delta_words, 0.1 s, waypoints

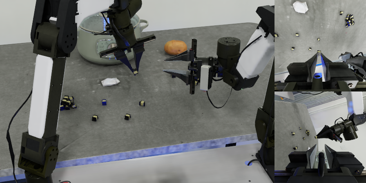R 87 586 1071, -99 3 14, 0 -97 25, 27. L -9 597 1073, 24 97 5, 95 -25 20, 12. Camera 748, 0 53 85, 100 0 0

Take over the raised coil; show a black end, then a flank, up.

R right 2 down 2 away 1 tipaway 7 cw 3 open 1 L down 1 near 1 ccw 1 close 12
